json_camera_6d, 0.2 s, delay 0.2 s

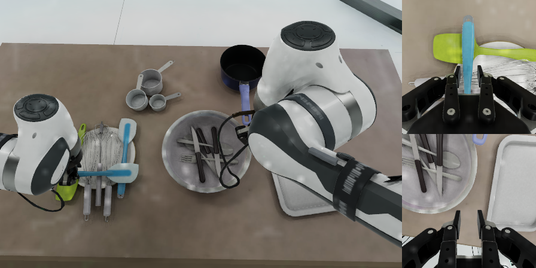R 145 22 649, 0 44 90, 98 -18 9, 28. L -366 108 754, -22 46 86, -4 -89 46, 33. Camera 790, 0 -45 -89
{"right": {"position": [0.145, 0.022, 0.649], "rotation": [-0.197, -0.878, 0.436, 0.980, -0.177, 0.086], "gripper": 0.028}, "left": {"position": [-0.366, 0.108, 0.754], "rotation": [-0.975, -0.068, -0.210, -0.037, -0.887, 0.460], "gripper": 0.033}}

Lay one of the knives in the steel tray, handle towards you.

{"right": {"position": [0.032, 0.047, 0.694], "rotation": [-0.168, -0.884, 0.437, 0.986, -0.151, 0.075], "gripper": 0.034}, "left": {"position": [-0.373, 0.050, 0.670], "rotation": [-0.983, -0.182, 0.037, 0.180, -0.876, 0.448], "gripper": 0.033}}
